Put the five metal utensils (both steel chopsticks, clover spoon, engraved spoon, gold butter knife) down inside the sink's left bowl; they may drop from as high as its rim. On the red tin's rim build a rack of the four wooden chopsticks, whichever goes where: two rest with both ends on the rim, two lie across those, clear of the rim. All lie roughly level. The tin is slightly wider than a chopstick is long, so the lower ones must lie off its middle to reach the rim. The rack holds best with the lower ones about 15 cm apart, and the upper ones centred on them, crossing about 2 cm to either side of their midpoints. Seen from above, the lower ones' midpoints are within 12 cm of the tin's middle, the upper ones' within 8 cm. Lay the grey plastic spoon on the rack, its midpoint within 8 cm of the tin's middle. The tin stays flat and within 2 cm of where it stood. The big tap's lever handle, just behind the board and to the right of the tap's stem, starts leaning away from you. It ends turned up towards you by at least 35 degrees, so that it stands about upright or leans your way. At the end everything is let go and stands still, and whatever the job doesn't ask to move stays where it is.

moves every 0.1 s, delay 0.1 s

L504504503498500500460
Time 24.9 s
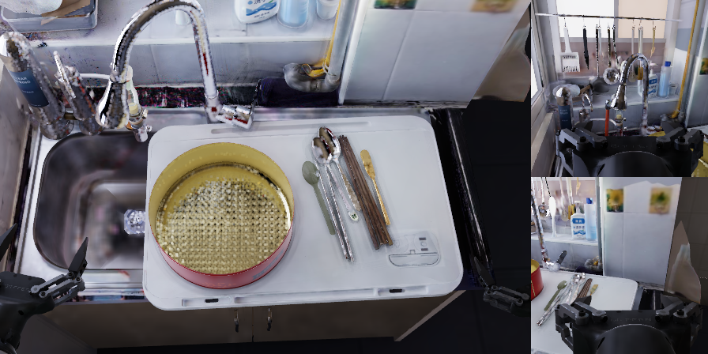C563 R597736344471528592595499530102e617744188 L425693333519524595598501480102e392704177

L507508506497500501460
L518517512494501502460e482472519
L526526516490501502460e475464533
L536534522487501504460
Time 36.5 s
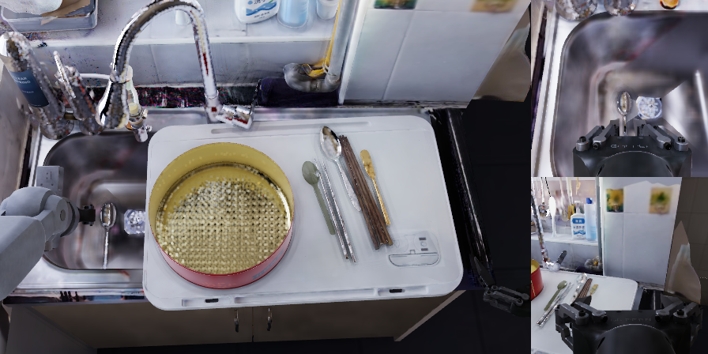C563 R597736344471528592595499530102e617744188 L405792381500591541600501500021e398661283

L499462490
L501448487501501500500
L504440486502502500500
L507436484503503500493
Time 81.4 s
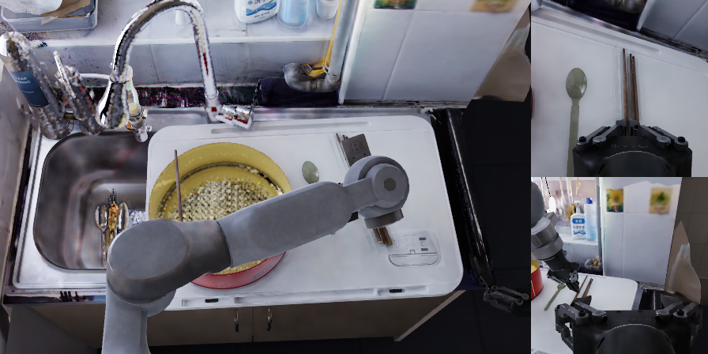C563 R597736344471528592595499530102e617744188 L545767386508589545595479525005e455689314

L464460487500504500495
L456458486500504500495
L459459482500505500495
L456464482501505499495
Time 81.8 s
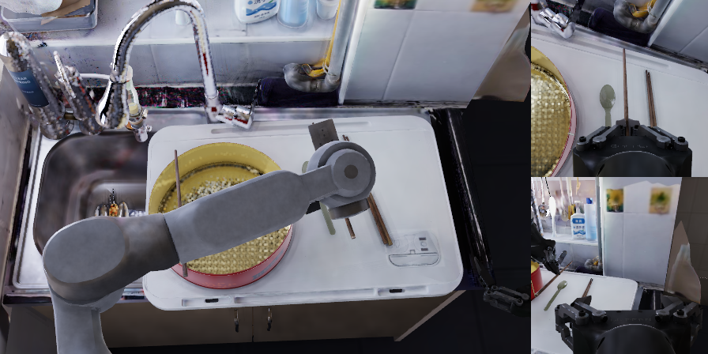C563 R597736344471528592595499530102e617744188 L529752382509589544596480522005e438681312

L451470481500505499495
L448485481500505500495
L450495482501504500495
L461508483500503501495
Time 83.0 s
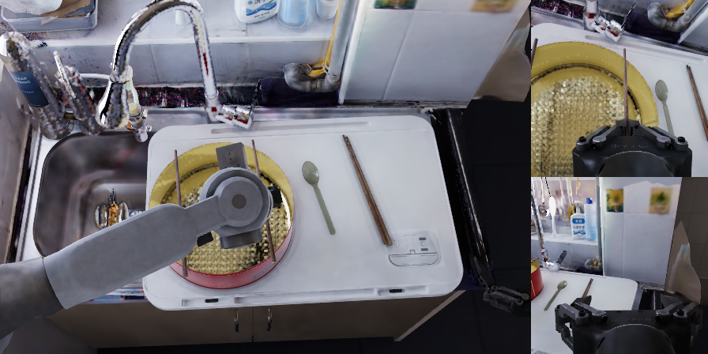C563 R597736344471528592595499530102e617744188 L498751370513589543597479514005e407681296

L500498500500500500513
L500499499500500500511
hold
hold
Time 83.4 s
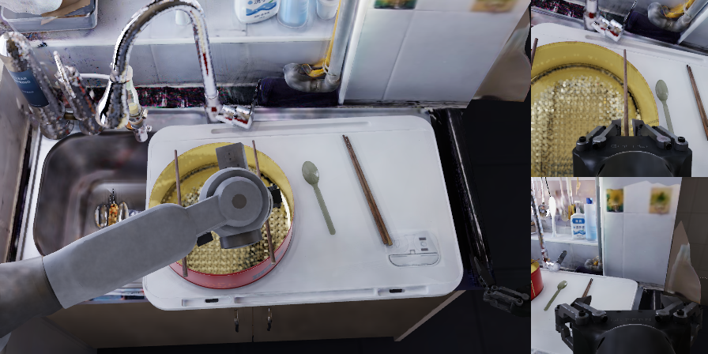C563 R597736344471528592595499530102e617744188 L498751370513589543597479514017e407680296

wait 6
L500494500
L500489500
L510480504501500500494
L519475507500499500494
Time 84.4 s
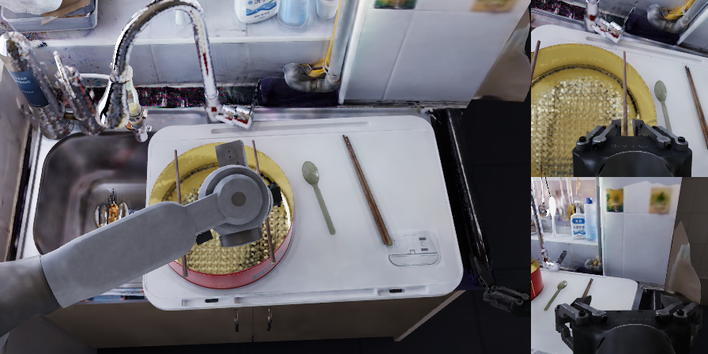C563 R597736344471528592595499530102e617744188 L498748370513589543597480514017e408678297

L540480513501498499495
L553490519501496498500
L559507518500496498500
L555517520500495498500
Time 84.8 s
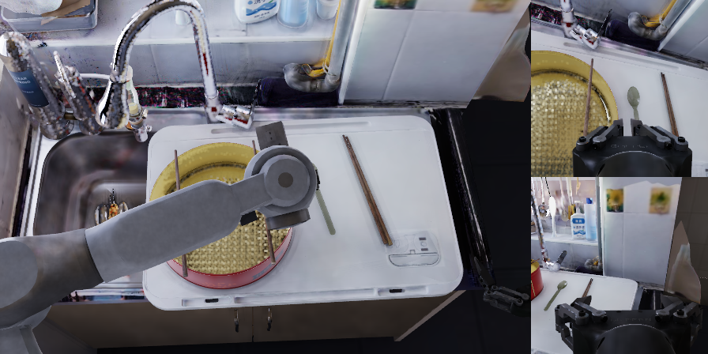C563 R597736344471528592595499530102e617744188 L513742374513589544596478516012e420675304

L551530519500495499500
L549536518500495499500e553526514
L545539516500495499500e550529509
L543538515499495498500
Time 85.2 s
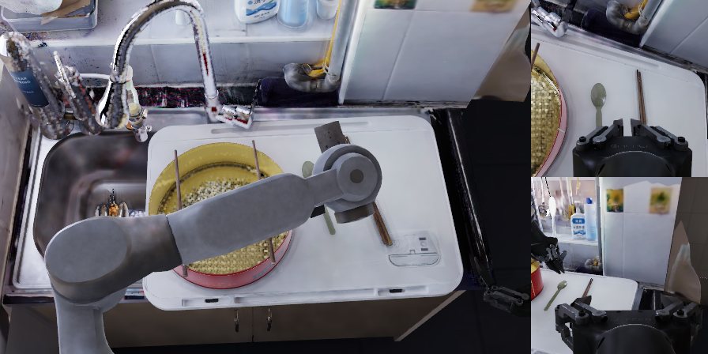C563 R597736344471528592595499530102e617744188 L538754383511588546594476522012e444683313

L529535513500496499500
L515534510500497499500
L505525505
L501517502
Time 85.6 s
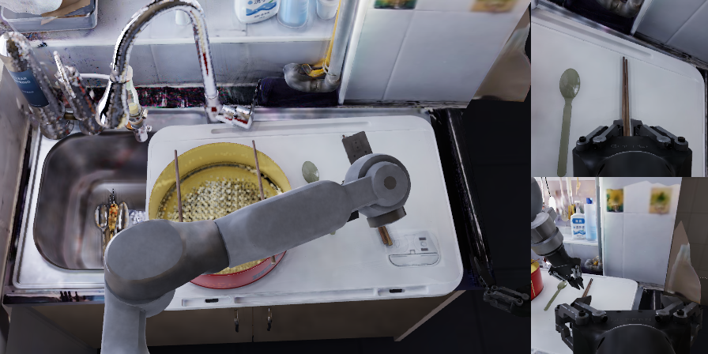C563 R597736344471528592595499530102e617744188 L549767387511588546593474526012e457691315

L500508501
L500504500
hold
hold
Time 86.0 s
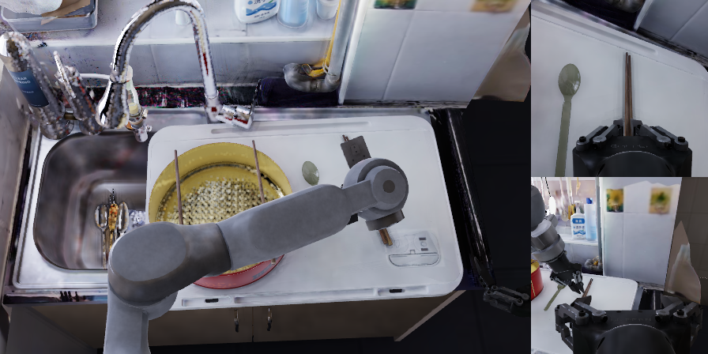C563 R597736344471528592595499530102e617744188 L548770387511588546593474527012e457693315

hold
L500501500
L500504500
L500506500
L499507500
L500507500
L500504500
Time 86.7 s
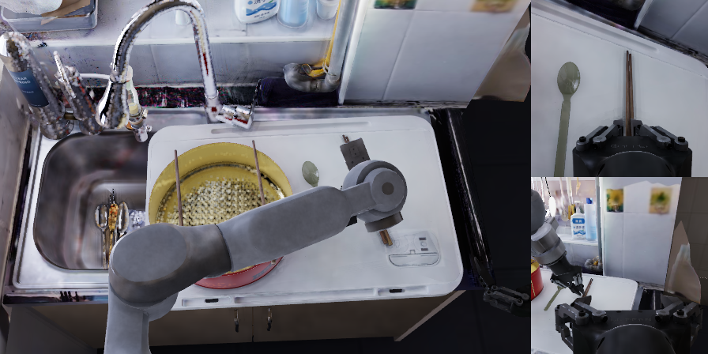C563 R597736344471528592595499530102e617744188 L548772387511588546593474527012e458694314

hold
L500501500500500500488
L500501500500500500488
L500501500500500501495
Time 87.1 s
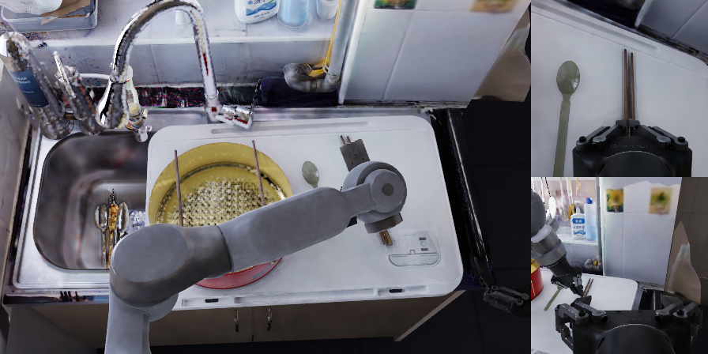C563 R597736344471528592595499530102e617744188 L549773387511588546593474527006e458694314

L500500500500500501495
L499500499500500500495
hold
hold
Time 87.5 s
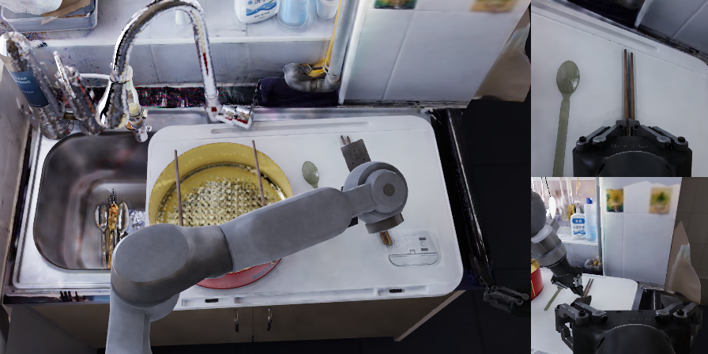C563 R597736344471528592595499530102e617744188 L549773387511588546593474527005e458694314

hold
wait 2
L500495500
L500489500
L495474500501505500495
